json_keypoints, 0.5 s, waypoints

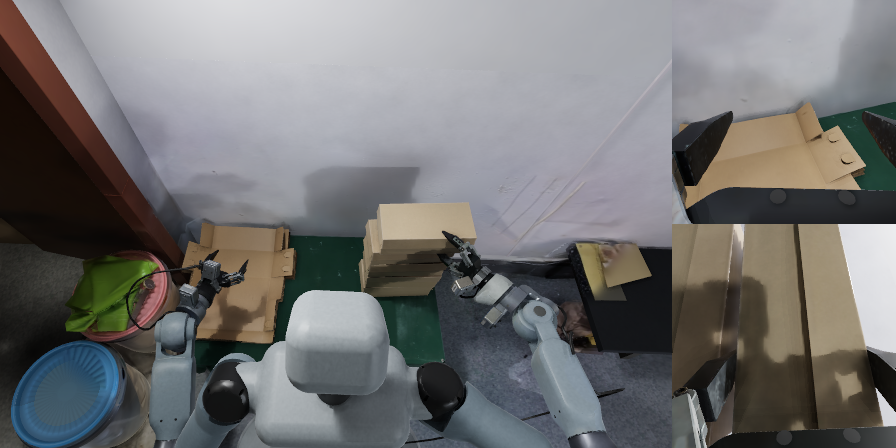R 384 -269 705, 73 68 -1, 0 1 100, 90. L 417 325 516, 92 -28 -29, -29 -96 1, 101. Camera -143 9 1606, 53 0 -85, 3 -100 2
{"right": {"points": [296.4, -350.9, 706.5, 384.0, -269.6, 650.2, 384.1, -268.3, 760.7]}, "left": {"points": [307.3, 358.9, 550.5, 399.4, 267.0, 516.6, 434.8, 383.0, 515.4]}}

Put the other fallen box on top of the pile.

{"right": {"points": [296.9, -341.3, 701.6, 380.8, -255.6, 649.3, 381.6, -256.0, 753.4]}}
